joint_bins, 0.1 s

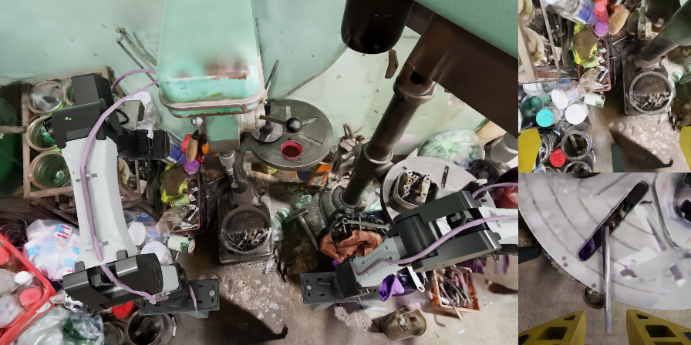R joints -86 97 77 -73 -15 -96, 64 -508 516, 25 5 -97, 18 -98 -1, 27. L joints 13 78 97 -82 7 11, 281 268 691, 46 -1 -89, 1 -100 2, 94. Camera -138 14 1245, 52 -3 -85, -6 -100 0

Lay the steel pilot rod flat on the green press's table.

128 128 126 130 128 128 71 128 128 128 128 128 128 255
